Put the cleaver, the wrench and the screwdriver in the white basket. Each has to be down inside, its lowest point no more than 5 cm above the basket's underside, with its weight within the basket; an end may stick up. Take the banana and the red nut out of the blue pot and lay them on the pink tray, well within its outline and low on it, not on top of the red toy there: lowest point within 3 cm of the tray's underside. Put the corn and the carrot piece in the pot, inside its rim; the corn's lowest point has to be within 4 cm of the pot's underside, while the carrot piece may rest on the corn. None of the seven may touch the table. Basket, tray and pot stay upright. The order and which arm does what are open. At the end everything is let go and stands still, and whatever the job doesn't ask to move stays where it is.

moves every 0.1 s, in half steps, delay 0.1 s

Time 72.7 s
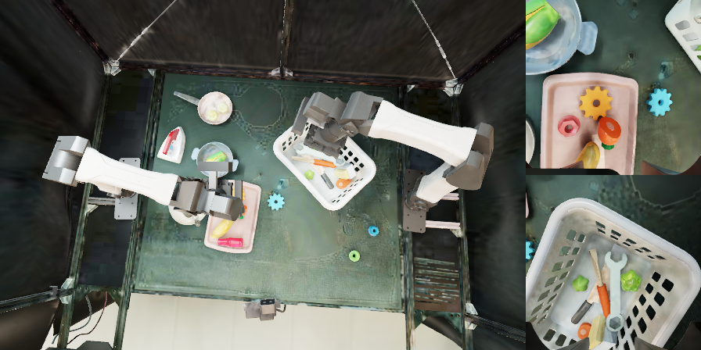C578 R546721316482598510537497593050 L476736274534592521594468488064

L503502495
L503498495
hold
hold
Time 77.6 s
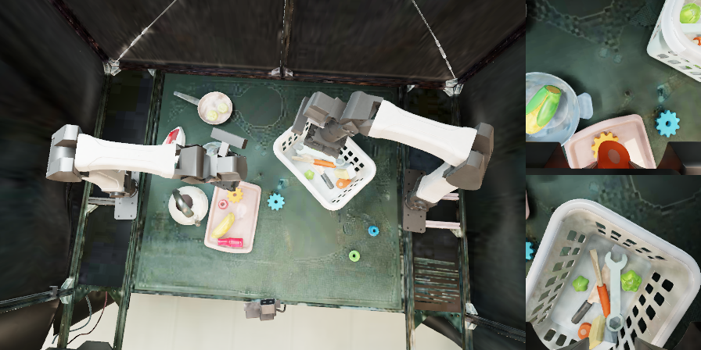C578 R546721316482598510537497593050 L474728296533592523586480454029

L450476580512582489490
L454542559511584494490
L465584518501570506490
L474588491495556515490
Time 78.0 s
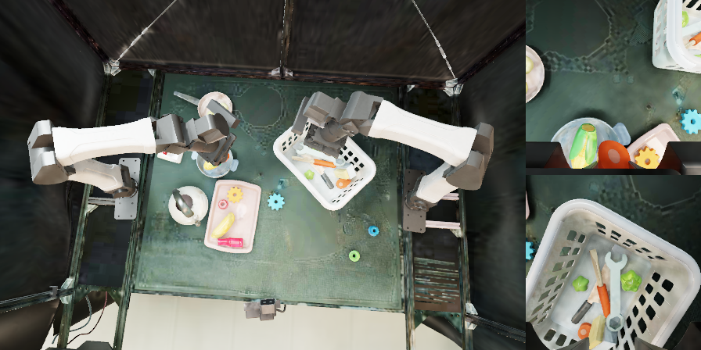C578 R546721316482598510537497593050 L466730313540590517568483428029

L494562481490536512490
L498546480488522511490
L505524485491512506490
L510514488492508502490
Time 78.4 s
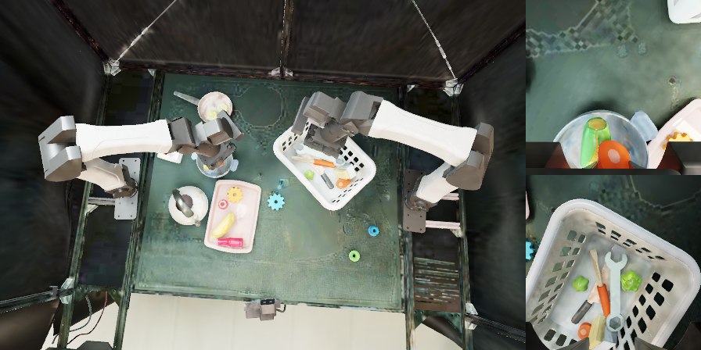C578 R546721316482598510537497593050 L461743312531595508556488418029

L510508492494506501490
L507510492495506503490
L505510495495504503490
L503508497
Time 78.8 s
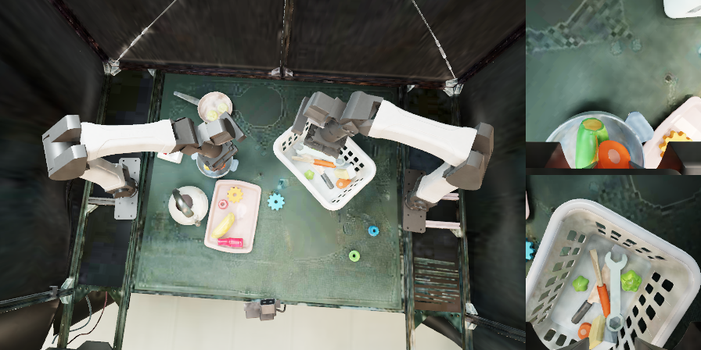C578 R546721316482598510537497593050 L462744311531595504555486418029

hold
L508490500
L508488500
L508488500
